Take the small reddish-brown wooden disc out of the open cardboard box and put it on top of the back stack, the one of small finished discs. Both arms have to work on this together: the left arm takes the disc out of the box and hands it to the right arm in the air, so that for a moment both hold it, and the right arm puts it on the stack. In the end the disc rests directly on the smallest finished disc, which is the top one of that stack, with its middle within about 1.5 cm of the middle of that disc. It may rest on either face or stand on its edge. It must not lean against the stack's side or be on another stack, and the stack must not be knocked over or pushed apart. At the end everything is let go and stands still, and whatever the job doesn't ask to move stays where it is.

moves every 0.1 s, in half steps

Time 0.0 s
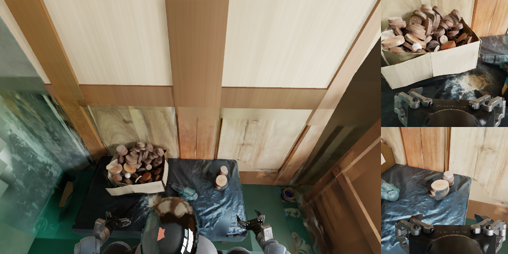C547 R572779350481557580597498524104e555745204 L406784357524561576595502469104e412747212

L497488518496502499481
L493476535494506500481
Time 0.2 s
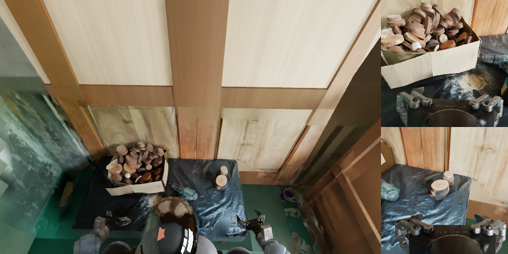C547 R572779350481557580597498524104e555745204 L406783359525562574595500467094e407747215

L489462557498506501486e331438543
L487464565498504501500e294386548
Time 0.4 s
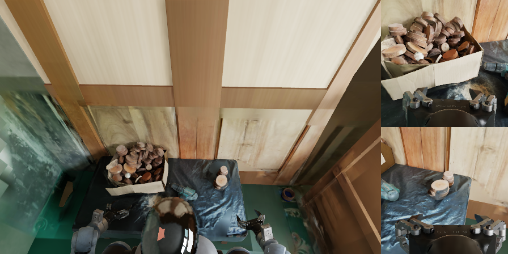C547 R572779350481557580597498524104e555745204 L404777367527561574594500467085e391742220

L492484566489508503500e296374588
L493484579487510503500
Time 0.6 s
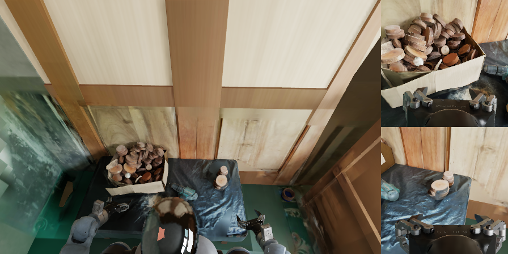C547 R572779350481557580597498524104e555745204 L405775374529564571593498464085e371729230

L494488592484512504500
L497488603484514504500e383394671
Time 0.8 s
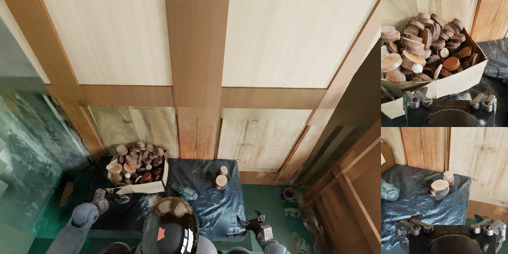C547 R572779350481557580597498524104e555745204 L406774384533569565591495459085e357719246

L501500602478520504500
L502510598472524503500
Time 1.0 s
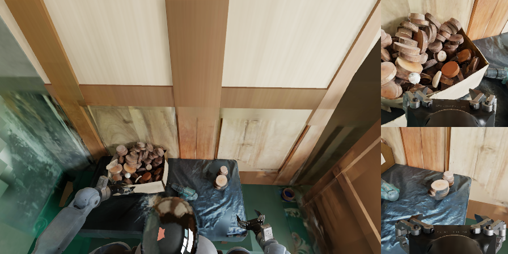C547 R572779350481557580597498524104e555745204 L408774393538574555587491452085e349707266

L505520590470524502500
L504526584470522504500
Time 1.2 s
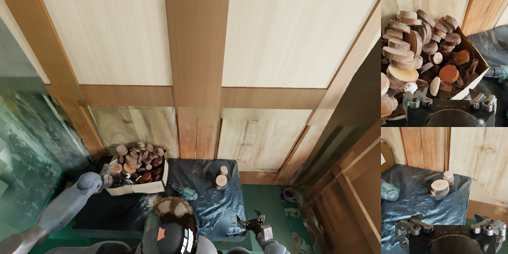C547 R572779350481557580597498524104e555745204 L411775402543579543582485444085e348692286

L508534569470522504500
L511540559470522504500
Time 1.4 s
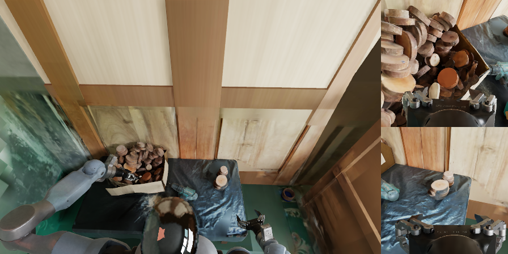C547 R572779350481557580597498524104e555745204 L414778409547583530576479439085e352681305

L511544544468522504500
L510540538470524504500
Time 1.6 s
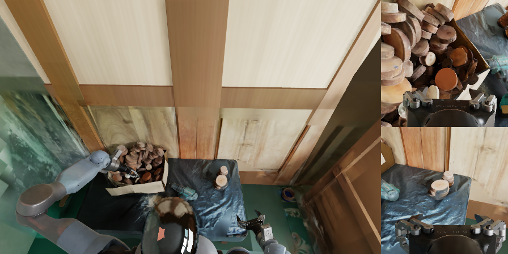C547 R572779350481557580597498524104e555745204 L417782412548586515570472434085e360675321

L508534531472522503500e597470632
L508532525474520503500e599484616
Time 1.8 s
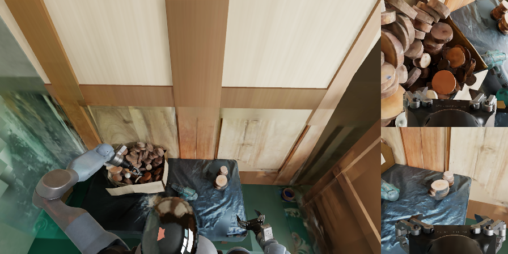C547 R572779350481557580597498524104e555745204 L420785414550587502564465432085e370673334

L497528518482514505500
L498524514489508503500
